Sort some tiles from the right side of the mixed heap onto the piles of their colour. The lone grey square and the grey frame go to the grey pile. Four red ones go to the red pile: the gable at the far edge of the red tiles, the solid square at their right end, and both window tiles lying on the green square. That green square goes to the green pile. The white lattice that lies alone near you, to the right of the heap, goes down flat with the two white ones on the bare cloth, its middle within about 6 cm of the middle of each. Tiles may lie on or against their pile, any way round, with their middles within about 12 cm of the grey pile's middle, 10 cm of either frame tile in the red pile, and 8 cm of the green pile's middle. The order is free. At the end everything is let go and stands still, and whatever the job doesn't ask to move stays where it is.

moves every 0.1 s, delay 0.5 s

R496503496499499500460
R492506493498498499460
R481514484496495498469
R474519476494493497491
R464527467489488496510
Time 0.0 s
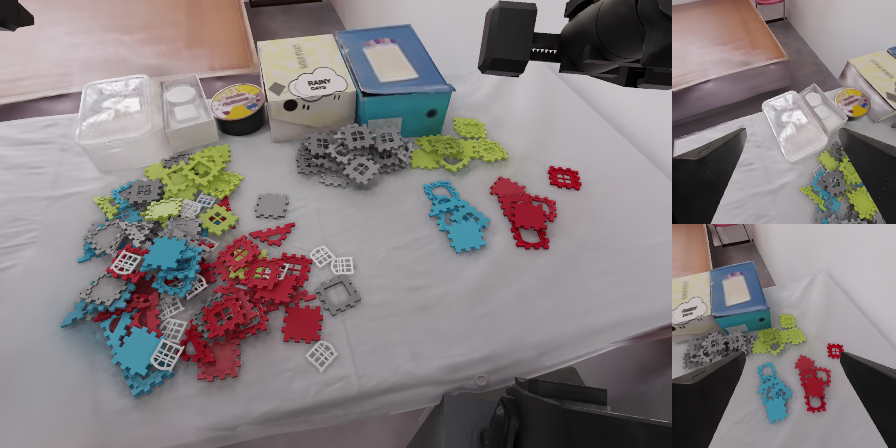C550 R556557360508566575599502488086 L388555383509565576599501487086

R458532462485485495500
R456533459483482493500
R456533459481480493500
R456532460481479493500
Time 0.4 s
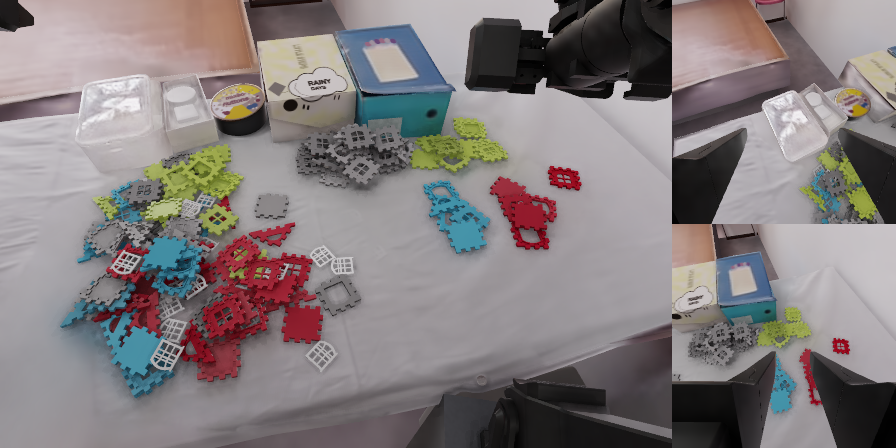C550 R549562354504569572600499494044 L388556383509565576599501487086

R455534460480478492500
R455533459480478492500
R455532459480478492500
R455532459481480493500
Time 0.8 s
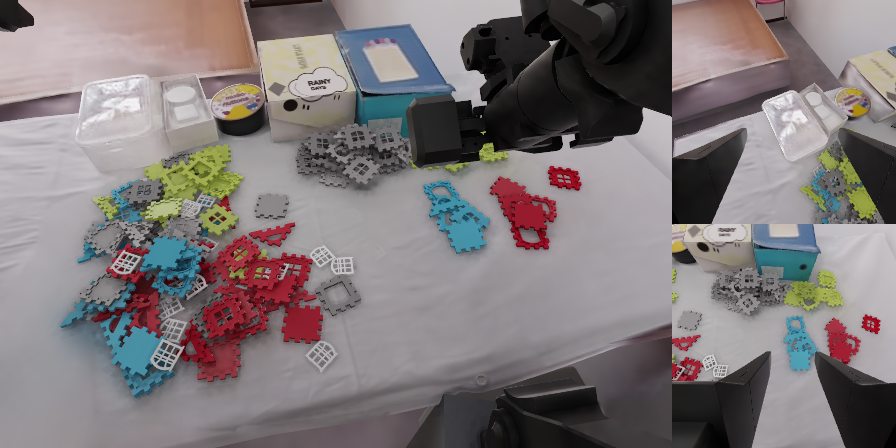C550 R532574338496584555598492520039 L388556383509565576599501487086

R455532459482481493500
R456533460484483494500
R457535462486484495500
R469539473491491497500
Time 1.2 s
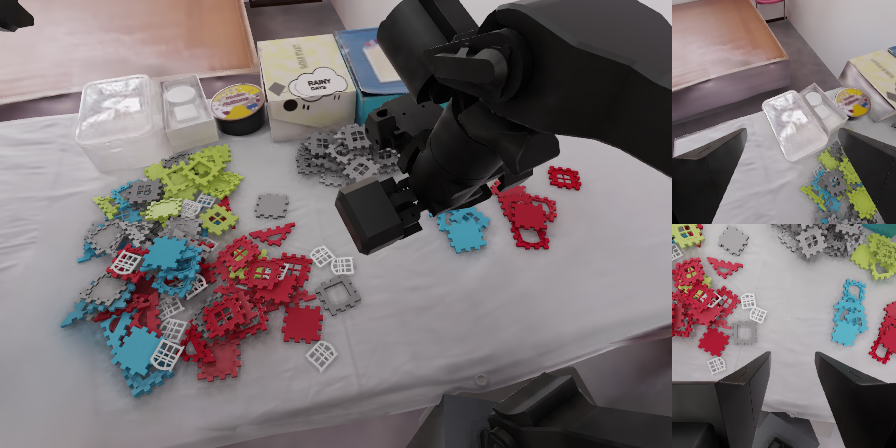C550 R514587321493596528585491552039 L388556383509565576599501487086

R481542484496496499500
R492532494
R496520498
R499509500
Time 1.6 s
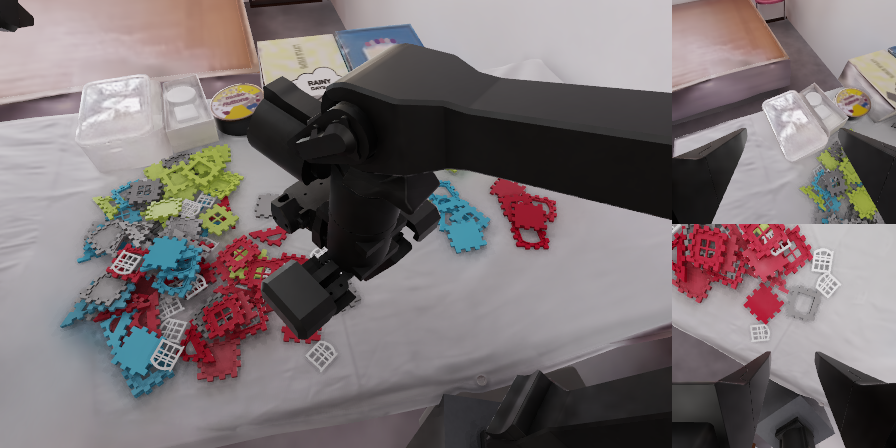C550 R497600305498600504569499572039 L388556383509565576599501487086

R501503500
hold
hold
R503507499
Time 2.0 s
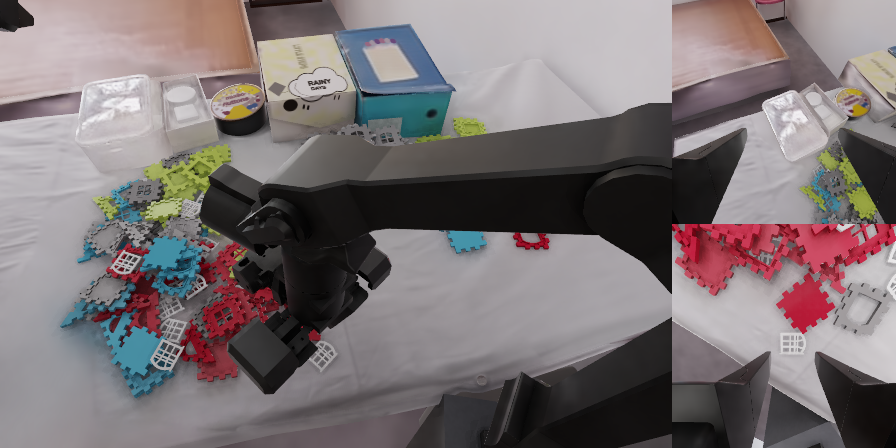C550 R492613300498600500567501575039 L388556383509565576599501487086

R504513499
R504521499
R501524501
R500519501
R500512500
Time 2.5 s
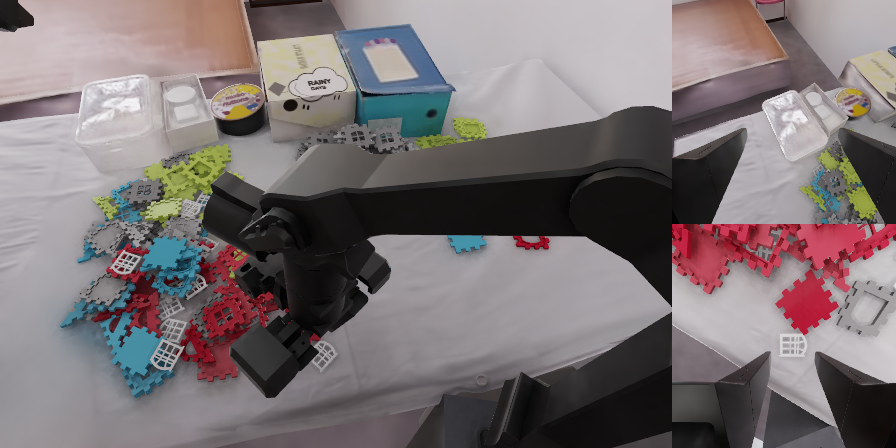C550 R492615300498600500567501575039 L388556383509565576599501487086

R500505500
R502502500
R501502500500499499480
R501502500500499499480
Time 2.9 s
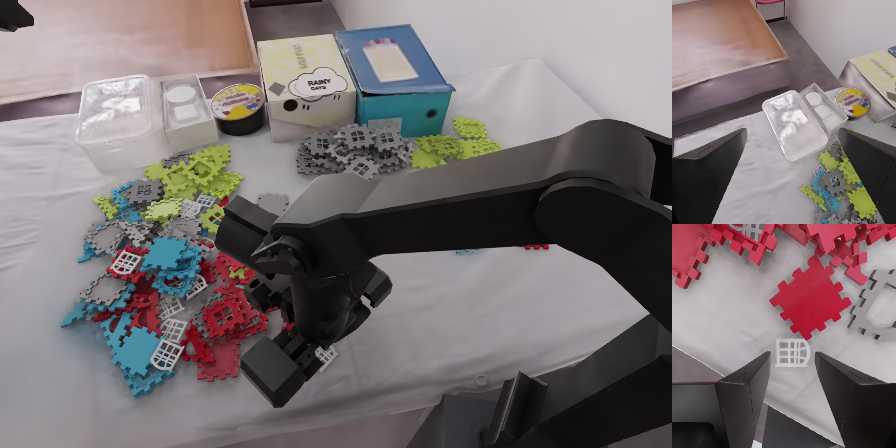C550 R493623300498600500567501574039 L388556383509565576599501487086

R501502501500500499489
R500502499499500500493
R500502499499500500493
R500502499499500500493
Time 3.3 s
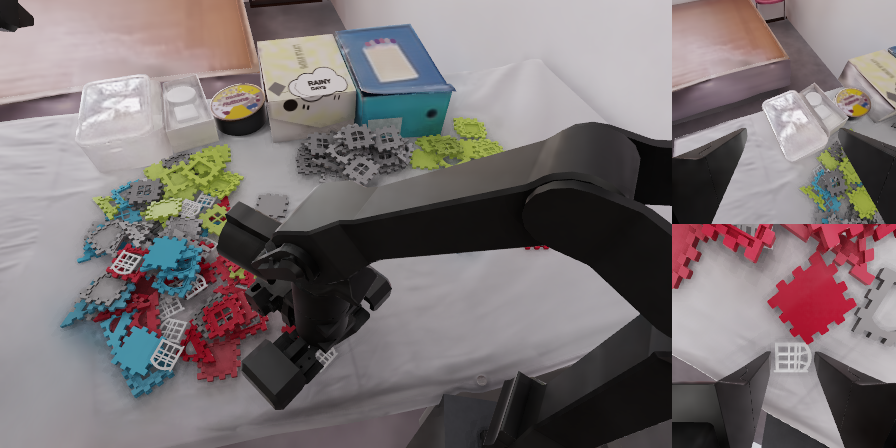C550 R493623301499600501567500574031 L388556383509565576599501487086

R501498499
R501495499
R500486499
R500478500
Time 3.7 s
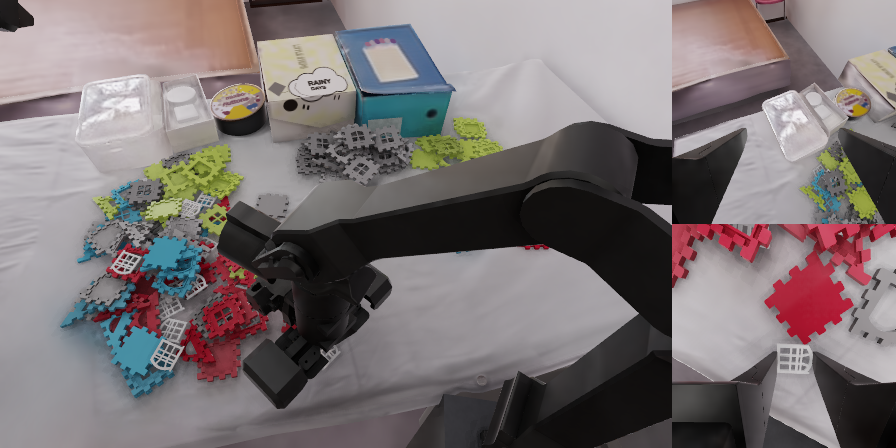C550 R493623301499600501567500574028 L388556383509565576599501487086

R501481500
R501487500
R500494501
R500498501
hold
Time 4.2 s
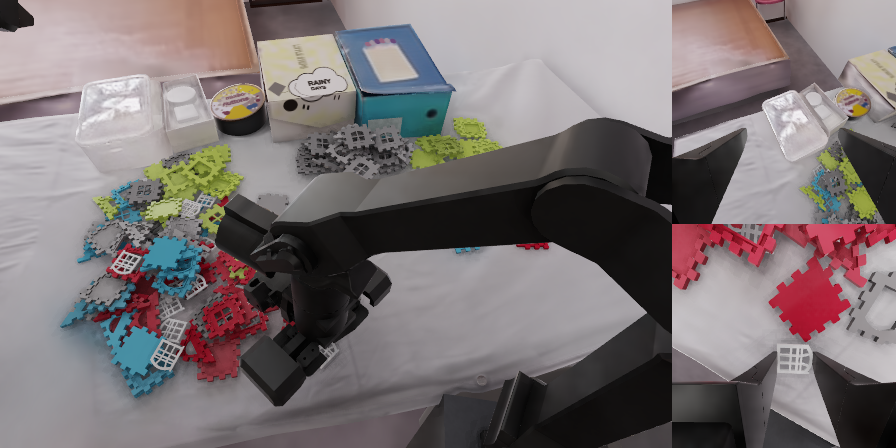C550 R493620301498600500566501575028 L388556383509565576599501487086

hold
hold
hold
R501497505
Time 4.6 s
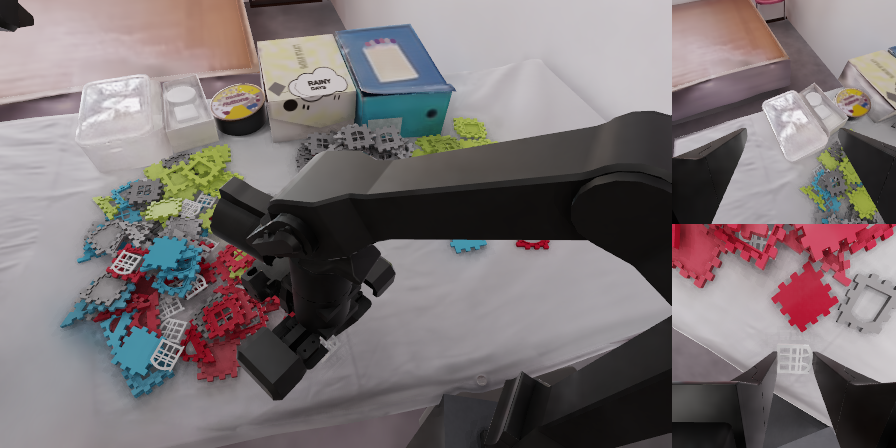C550 R493615300499600500566501575028 L388556383509565576599501487086

R503495511
R505492525501502500490
R507490538501503499490
R510492552501504499490
R512495561501505499504
R513498565500505500500
R513499565500505500500
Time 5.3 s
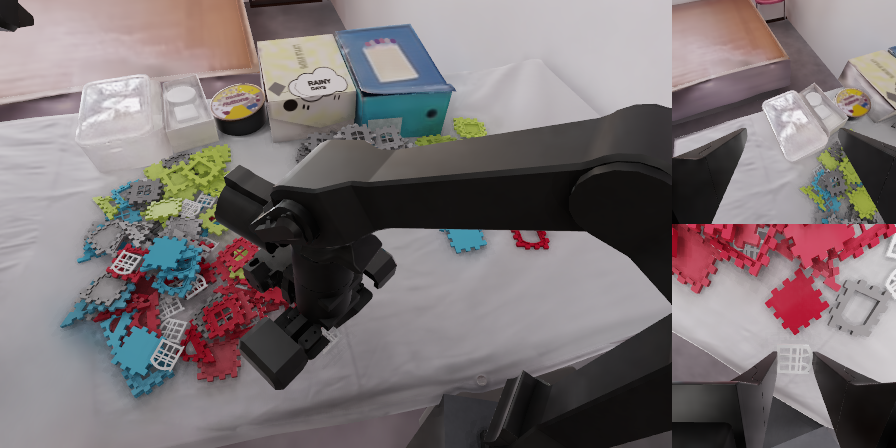C550 R494614305499600500567501574027 L388556383509565576599501487086

R511509554500503500500
R507517543501502500500
R504524524
R502524512
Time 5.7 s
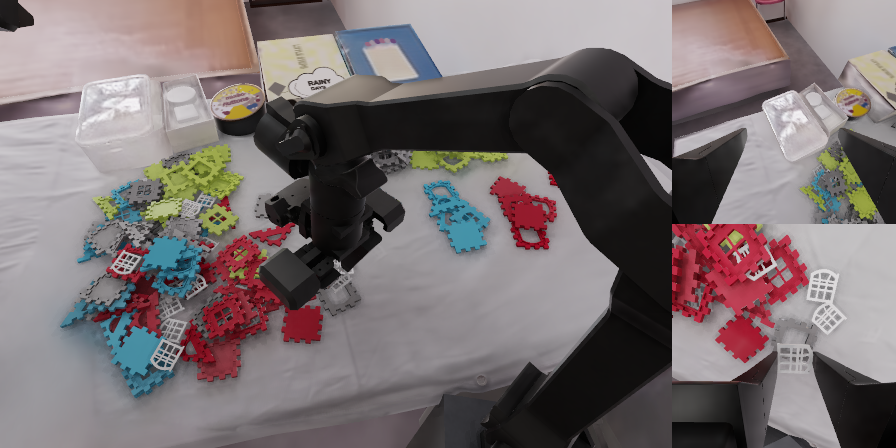C550 R497612325499600501571500570027 L388556383509565576599501487086

R500519504
R499511502
R500504500500500500515
R500502499499500499515
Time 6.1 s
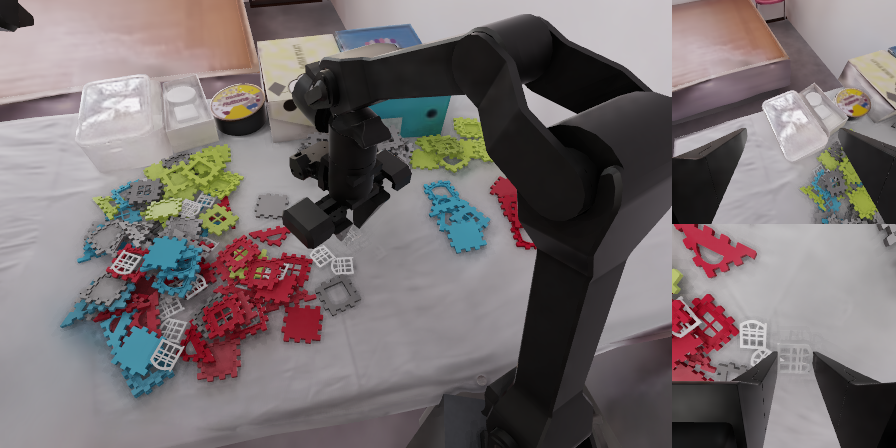C550 R501618346499600501575500567027 L388556383509565576599501487086

R501501500500500500511
R501500501
hold
hold
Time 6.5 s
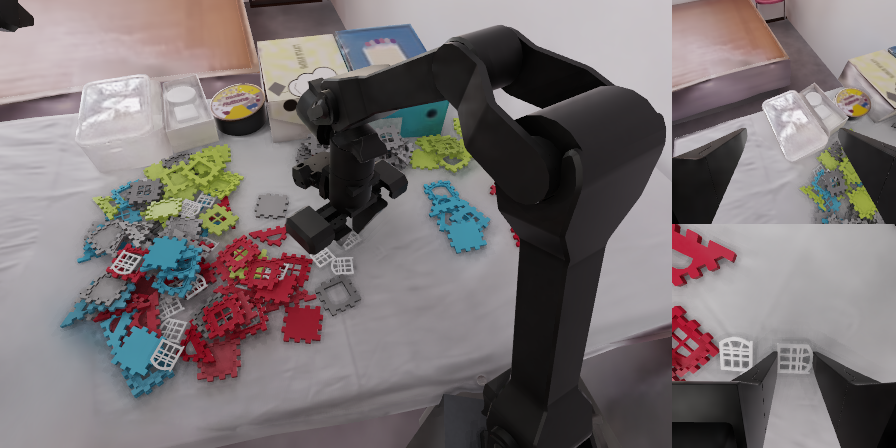C550 R501623347499600501574500567030 L388556383509565576599501487086

hold
hold
hold
hold
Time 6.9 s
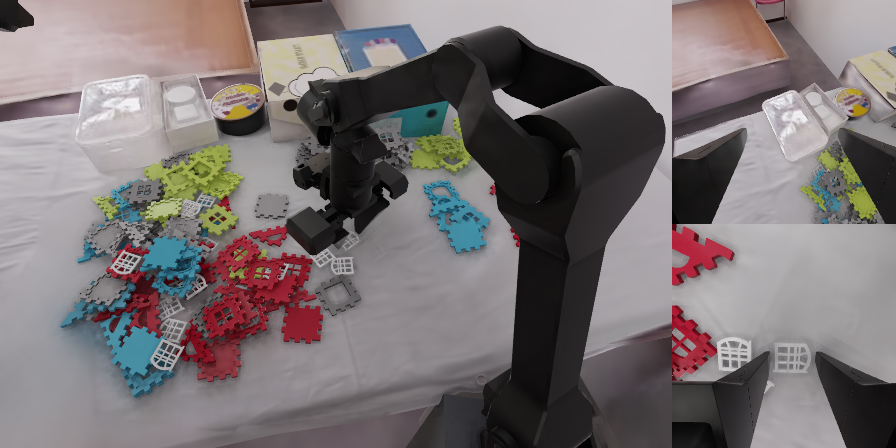C550 R501623347500600501574500567041 L388556383509565576599501487086

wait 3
R499495499500502500500
R500489499500504500500
R500479498499518500500
R500473497499531501500
R499475494500538502500
R499480492500539501500
R498486488499540501500
R498489485499540501500
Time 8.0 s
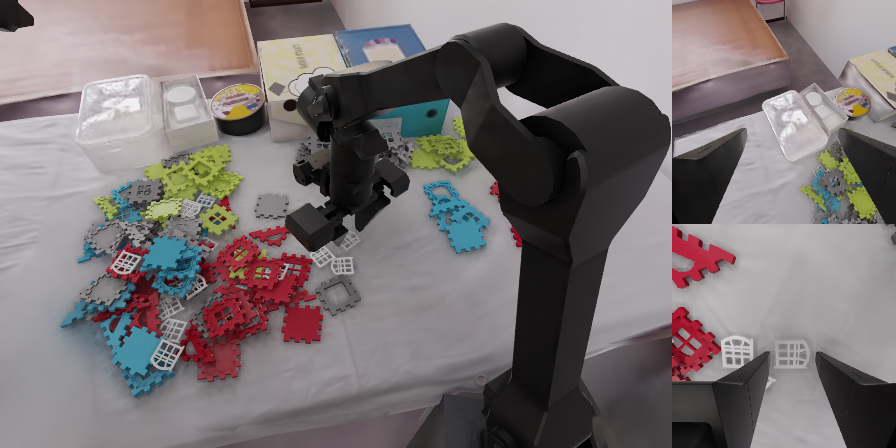C550 R501620346500600501578500563041 L388556383509565576599501487086

R497493483499540502500
R497495482500540502500
R497498478499540501517
R496498476499540501517
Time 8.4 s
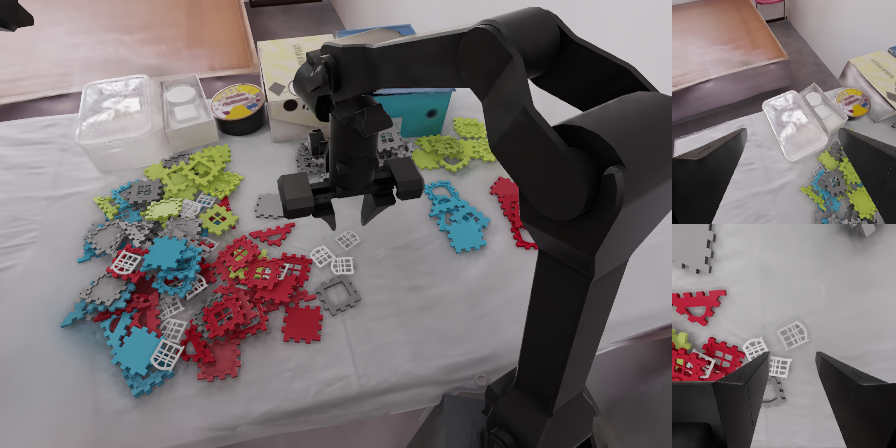C550 R501611343500600500600500509041 L388556383509565576599501487086

R496501475499540501508
R496503475499540502500
R495508475500533501500
R496513476500525501500
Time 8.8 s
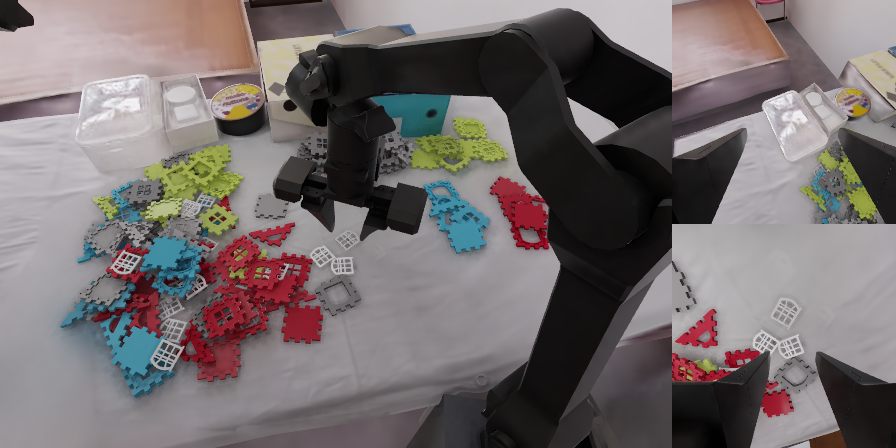C550 R500609335499600500590501456050 L388556383509565576599501487086

R497516484500512500500
R499514493500505500500
R499507499
R500503499
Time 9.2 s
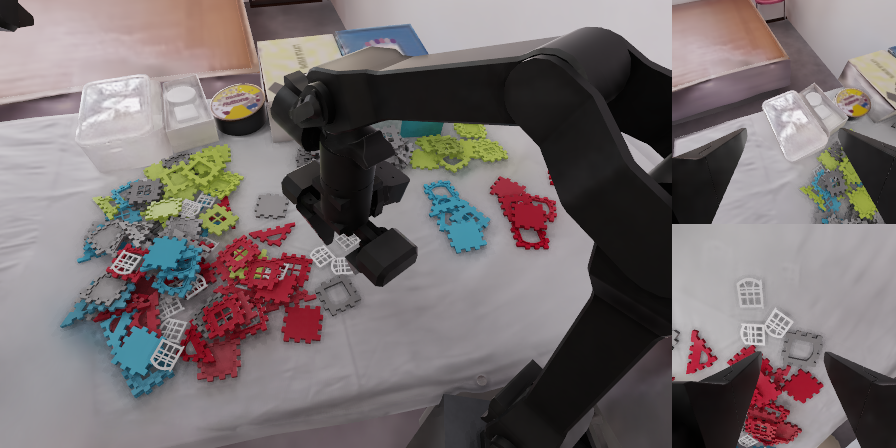C550 R498610325499600500554501416056 L388556383509565576599501487086

hold
hold
hold
hold
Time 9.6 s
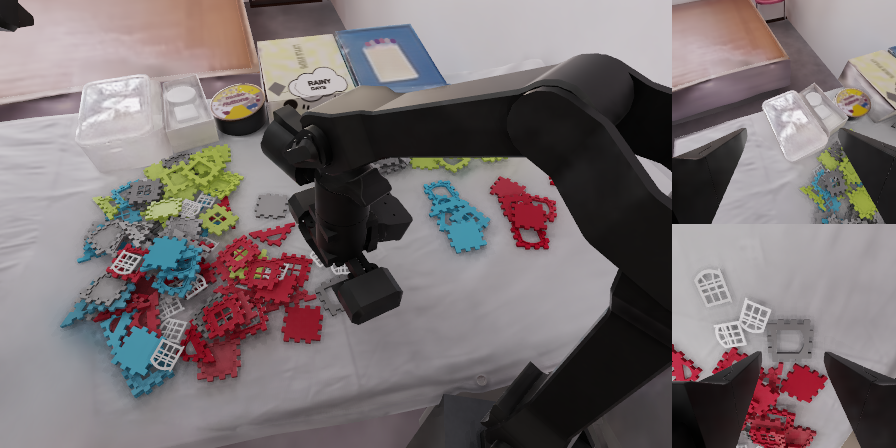C550 R497615321499600500545501411056 L388556383509565576599501487086

R500505501500499500506
R500511502500499500506
R500517502
R499521502
R499517501
R500510501
R500503501
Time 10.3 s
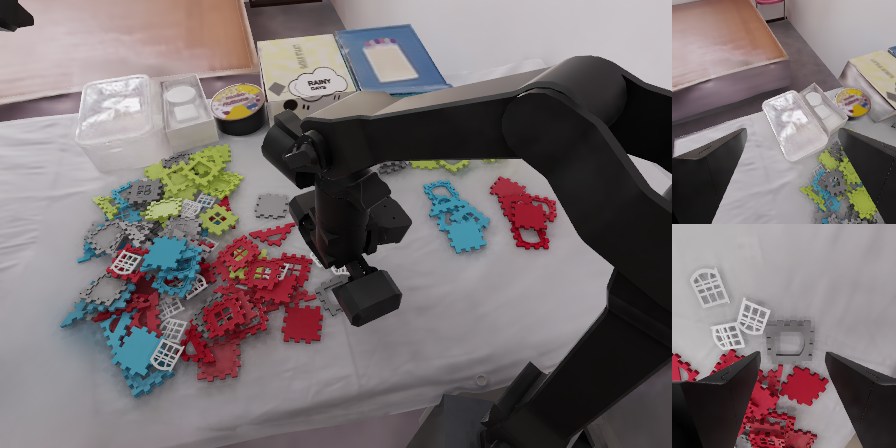C550 R497617321499600500545501411062 L388556383509565576599501487086

hold
R500501499500500500472
R500501499500500500472
R501500501500501500484
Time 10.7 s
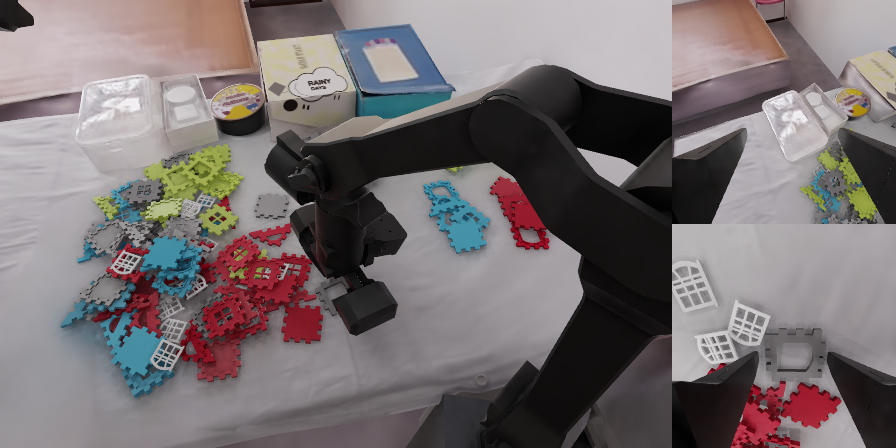C550 R497623322499600500545501411062 L388556383509565576599501487086

R501500501500501500493
R500500501500500500493
R500501500500500500493
R499497501
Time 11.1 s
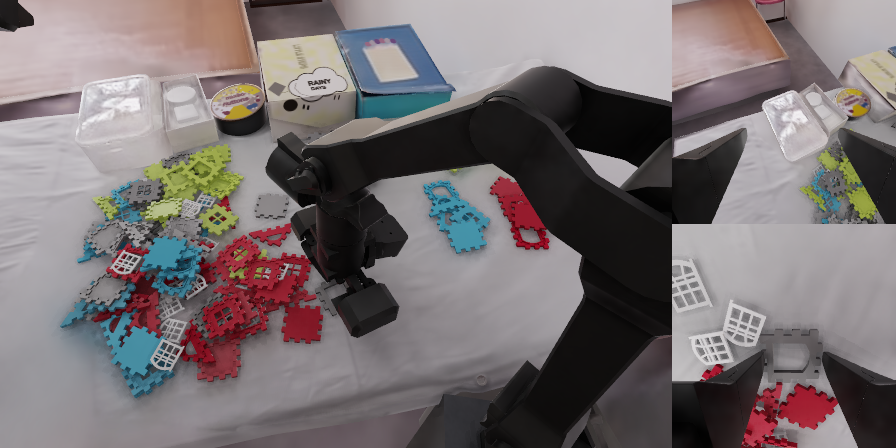C550 R497623321498600500545500411042 L388556383509565576599501487086

R500493500
R500484501
R500477500
R500480500
R500487500
R500494500
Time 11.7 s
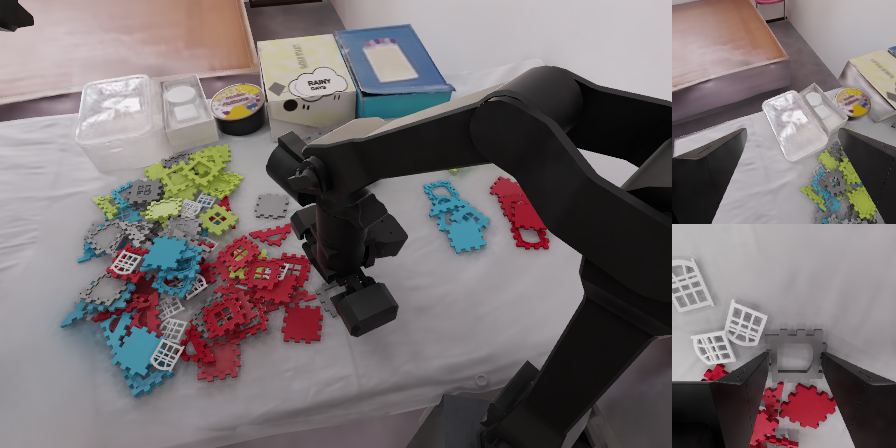C550 R497622322498600500545501411042 L388556383509565576599501487086

R500497500
hold
hold
R499494504500499500490
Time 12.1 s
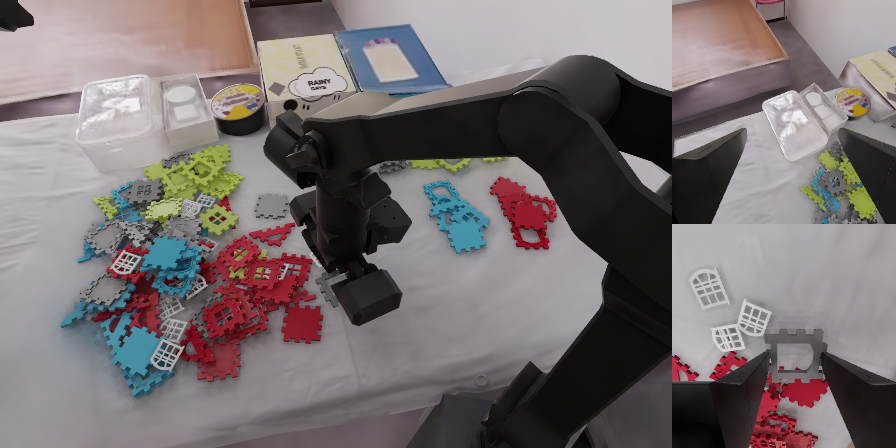C550 R497615322498600500545501411042 L388556383509565576599501487086

R499490507500498500490
R497484522501495500490
R498481533501491499490
R496486550501486499490
R495493560501482499490
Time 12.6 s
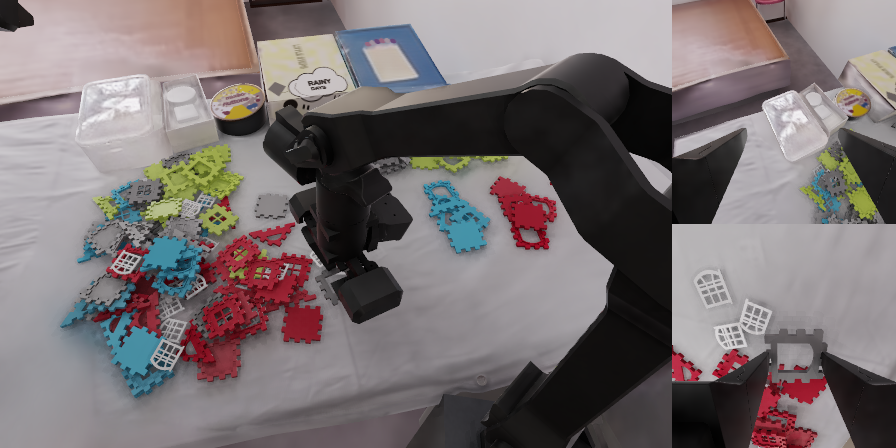C550 R497614322498600500545501411042 L388556383509565576599501487086

R495498565500481499490
R495500565500482499490
R496503556500486500490
R495504548501489500490
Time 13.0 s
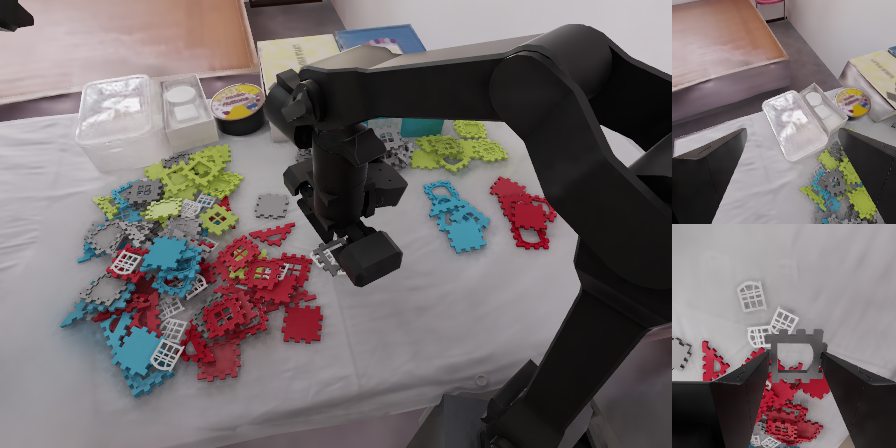C550 R496608334499600500555501416042 L388556383509565576599501487086

R497504532501494500490
R498503520500496500490
R499501509
R499500503
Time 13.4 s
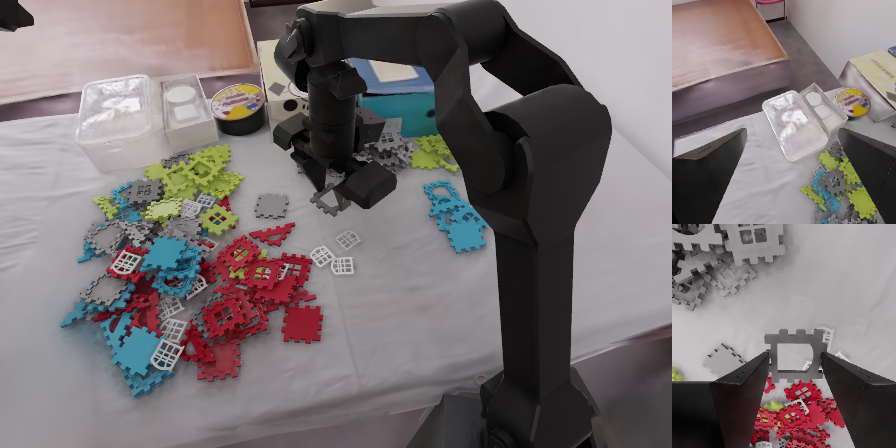C550 R494609359499600500574500432042 L388556383509565576599501487086

hold
hold
hold
hold
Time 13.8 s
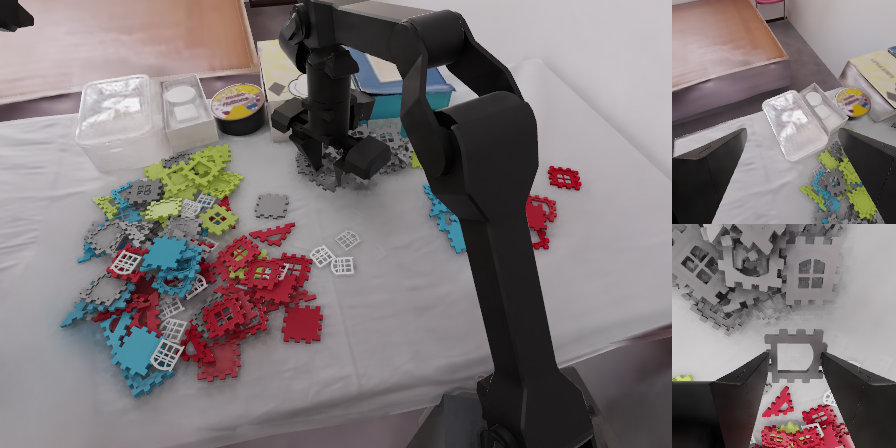C550 R493611369499600500577500437042 L388556383509565576599501487086

R498505504504500500490
R497510510507501500490
R497520509506501499490
R498526507
R499521503
R499513501
R500504501500500501518
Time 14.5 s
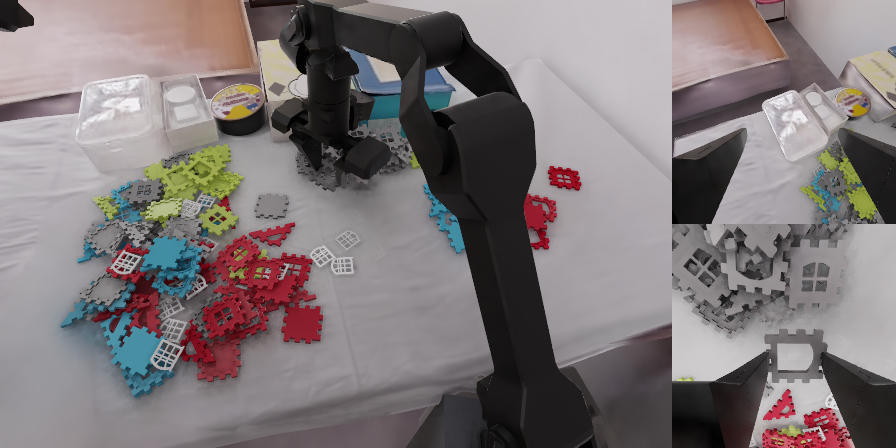C550 R492613371499600504578504437042 L388556383509565576599501487086

R501502500500500500518
R501501499500500500513
hold
hold
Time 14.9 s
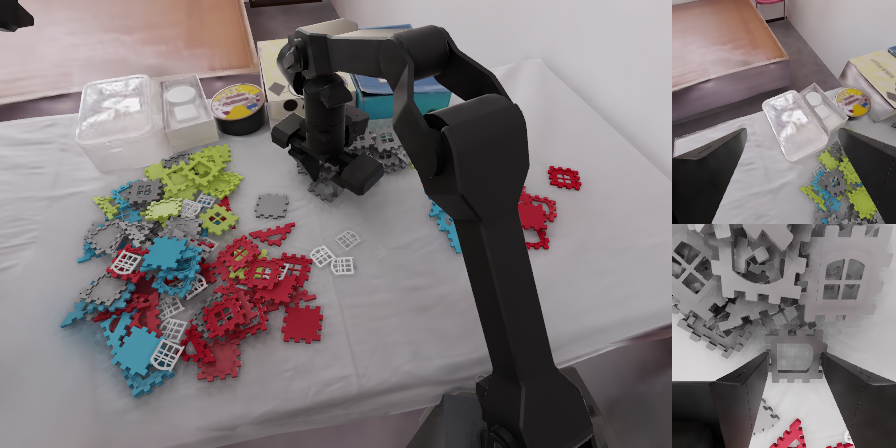C550 R492621372500600507577504437042 L388556383509565576599501487086

hold
hold
hold
hold
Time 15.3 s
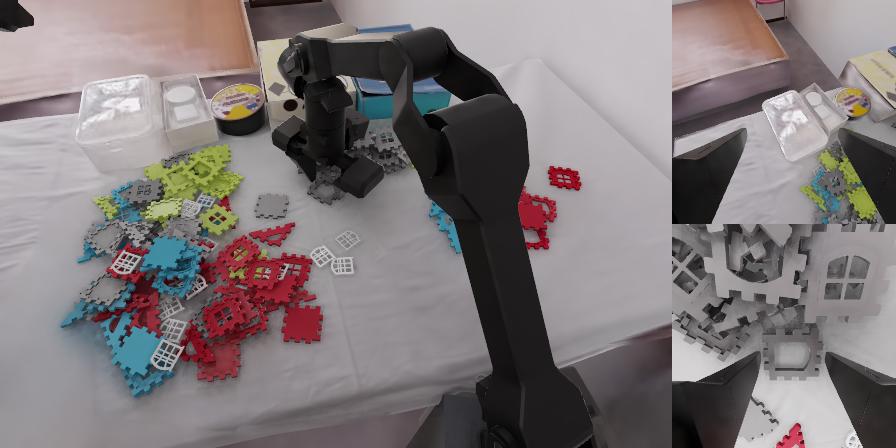C550 R492622372500600507577505437056 L388556383509565576599501487086

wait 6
R499493501
R501488500
R499476495500495500500
R499467489499492500500
R497473473499488499500
R495483459499486499500
R493496445498483499500
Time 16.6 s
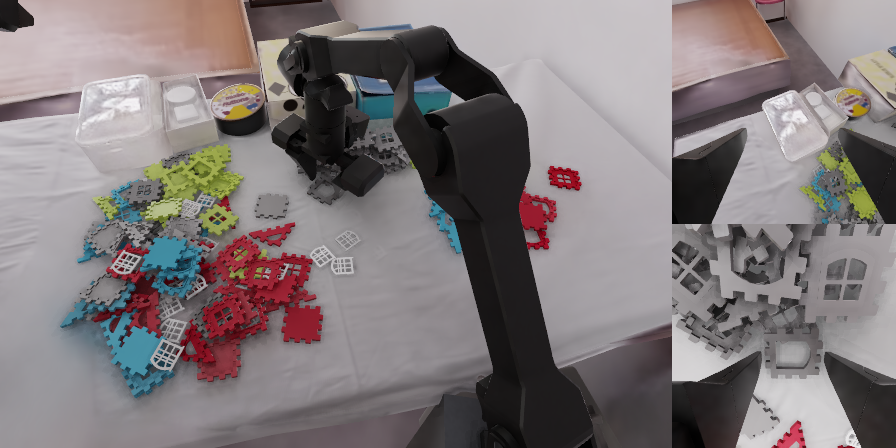C550 R492619372500600507577505437057 L388556383509565576599501487086

R492500437497482499500
R493503433497481499500
R491502433498480500500
R492502434498482500500
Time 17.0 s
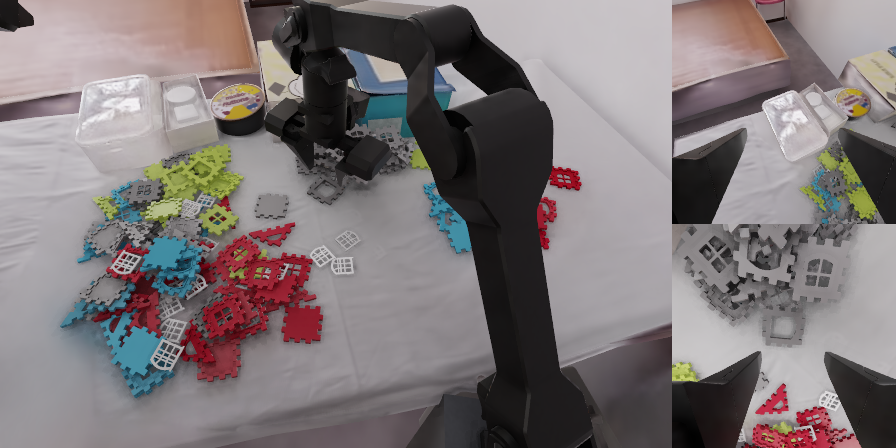C550 R491609363499600506586503449057 L388556383509565576599501487086

R492502434498484500500
R494509445499488500500
R495516456499492500500
R497517477499497500500
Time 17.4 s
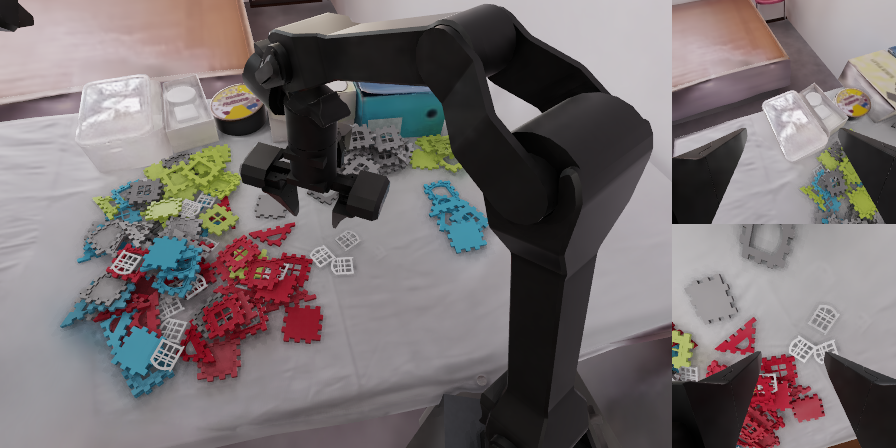C550 R488608337499600502596502473057 L388556383509565576599501487086

R498515490
R500508499
R500504499
hold
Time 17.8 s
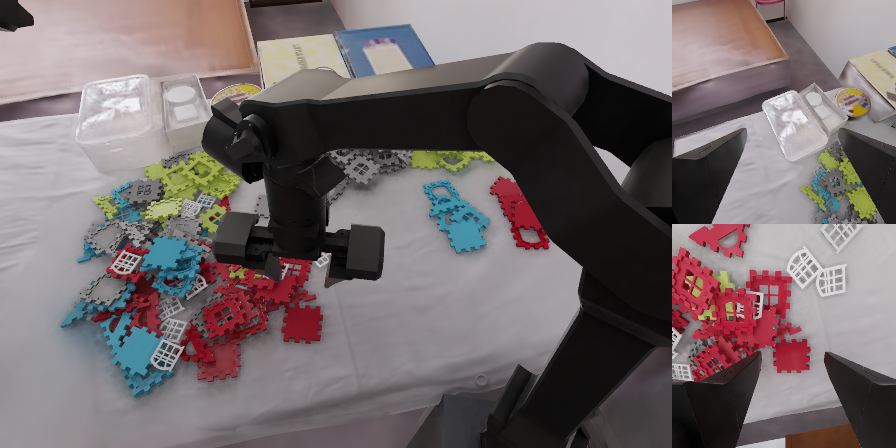C550 R486611314498600500600502491057 L388556383509565576599501487086

hold
R500506498
R500512495
R500519495
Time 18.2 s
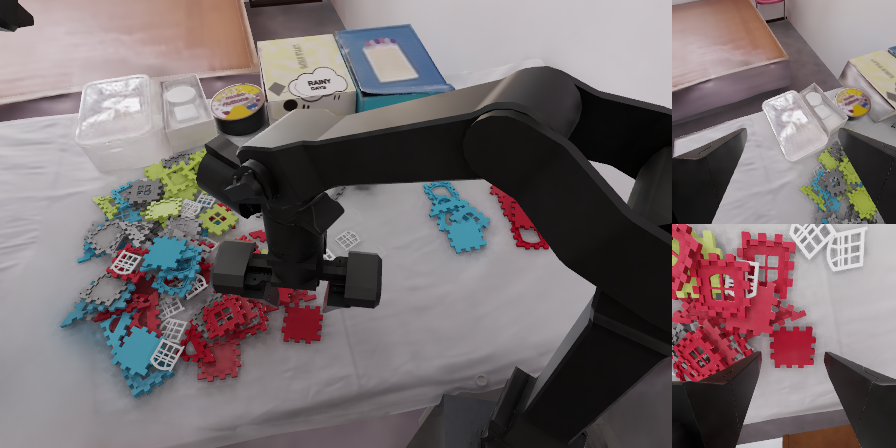C550 R486615312498600500600502491057 L388556383509565576599501487086

R500522497
R500517499
R500511500
R499504500
R500502500
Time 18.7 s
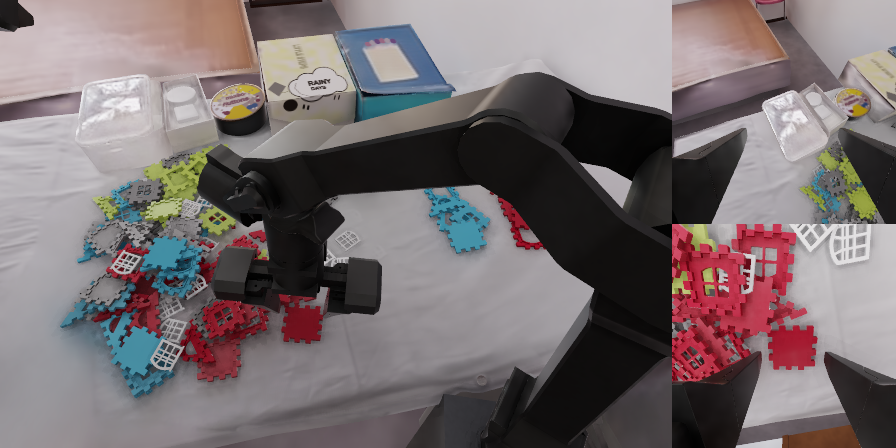C550 R486619310498600500600502491057 L388556383509565576599501487086

R501502500500500499477
R501501500500500499477
R500502500500500500486
R500501500500500500492
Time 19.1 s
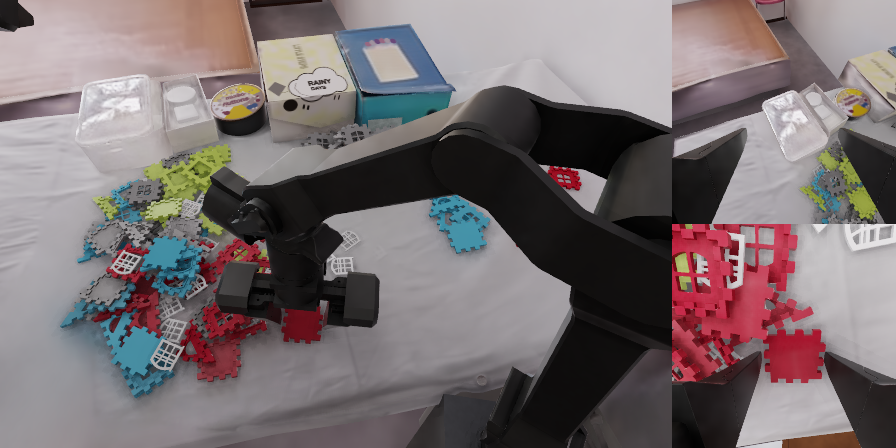C550 R485623310498600500600502491057 L388556383509565576599501487086

R500501499500500500492
R500501499500500500492
R501498500
R500493500
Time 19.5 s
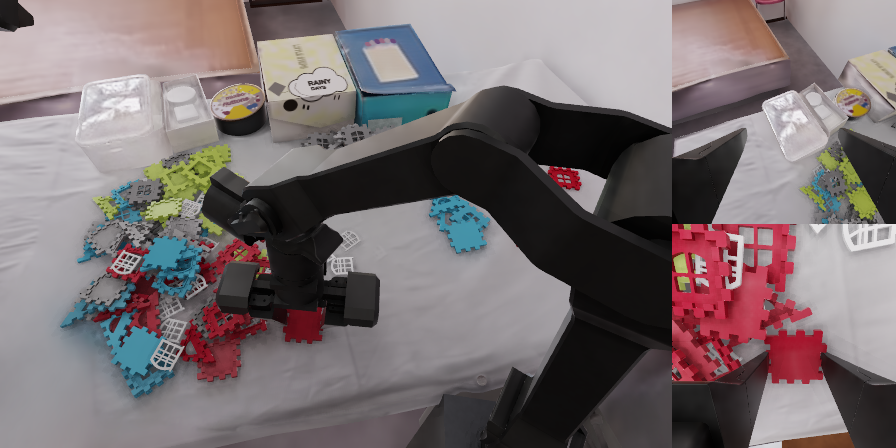C550 R486623310499600500600501491043 L388556383509565576599501487086

R500485500
R500478499
R501481499
R501487500
R501494500
R500498500
hold
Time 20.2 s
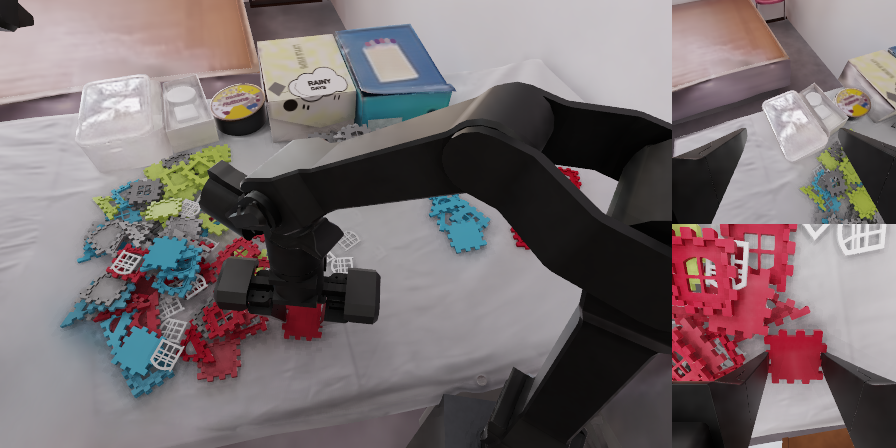C550 R486618310499600500600501491043 L388556383509565576599501487086

hold
R504494502
R507489503
R521484509
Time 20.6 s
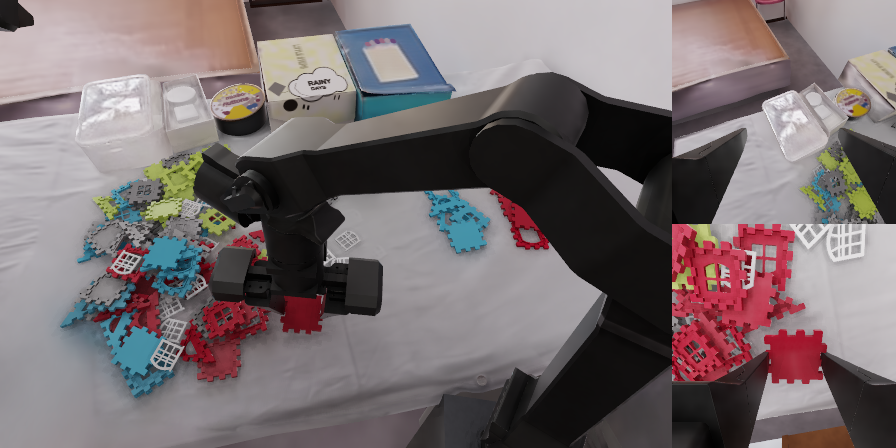C550 R486615310499600500600501491043 L388556383509565576599501487086

R534483513500501499490
R550489520501503499490
R559496523501504499490
R565500525500504499490
R564500525500503499490
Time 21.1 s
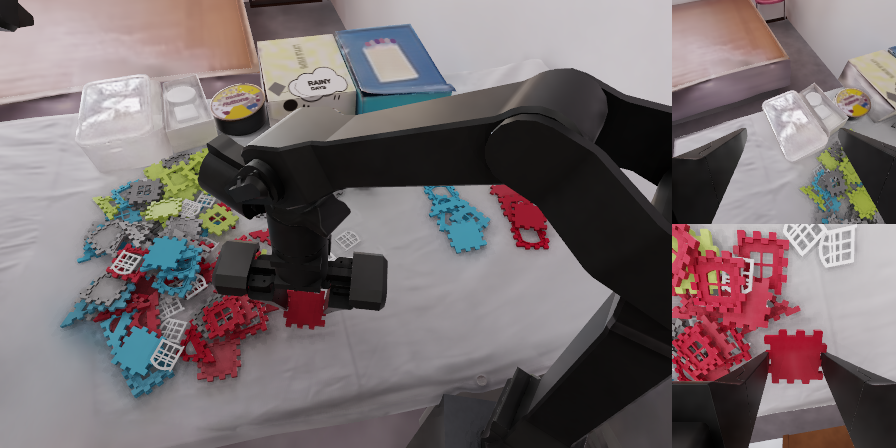C550 R489612311498600500600502491043 L388556383509565576599501487086

R564500525501504499490
R564500524501504499490
R565499525500504498490
R564499526500504499490
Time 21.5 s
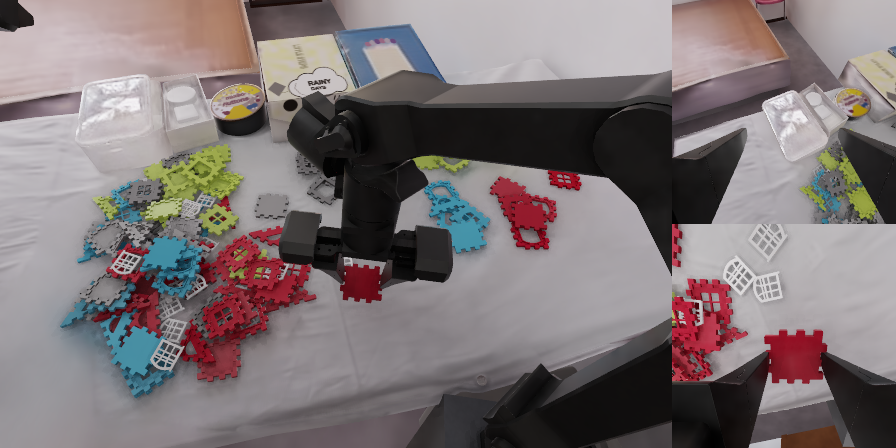C550 R511609320499600501599501486042 L388556383509565576599501487086

R564499526500504499490
R564500525500503499490
R555501521
R547501518500502499490
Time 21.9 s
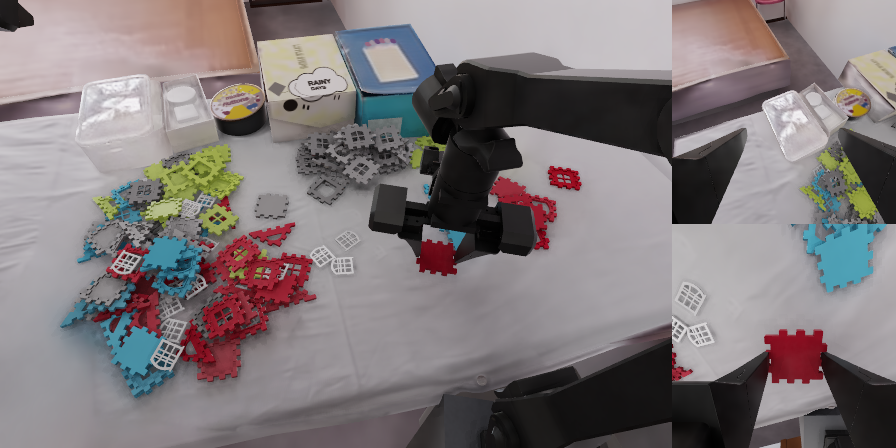C550 R536608331499600501598501480042 L388556383509565576599501487086

R532501512
R521501508
R509501503
R503500501
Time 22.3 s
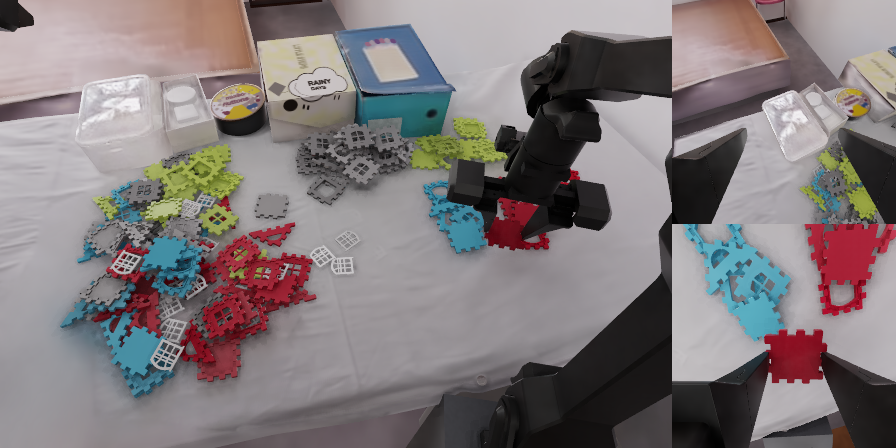C550 R561609341500600501597501476042 L388556383509565576599501487086

hold
hold
hold
hold
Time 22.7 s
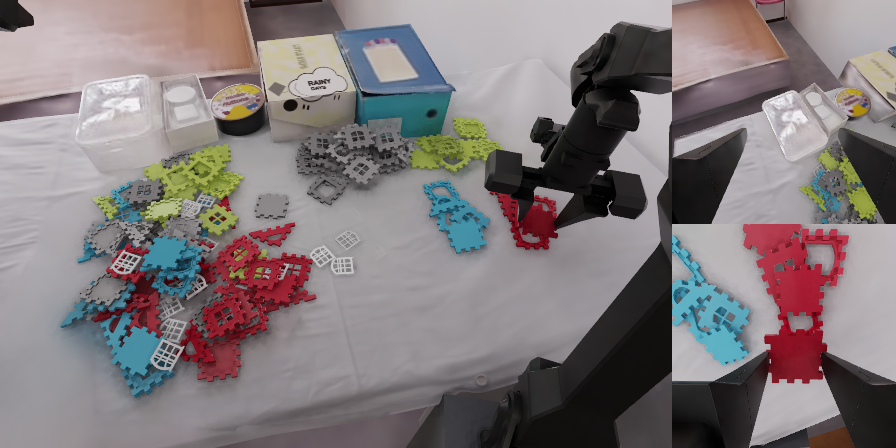C550 R569609344500600501597500474042 L388556383509565576599501487086

R503502506
R504504511500500498490
R510508524500499495490
R514511535501498492490
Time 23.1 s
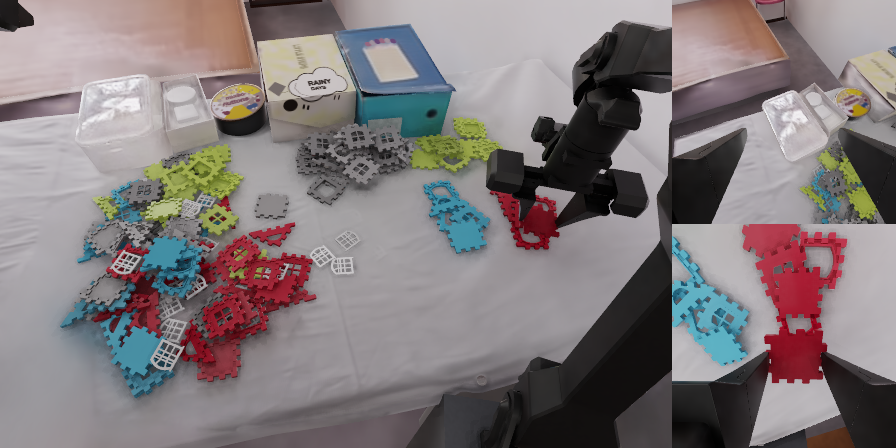C550 R569609345500600501597500475042 L388556383509565576599501487086

R511517530501499493490
R507521518501500496490
R503518507
R502510503
R500505500500500500518
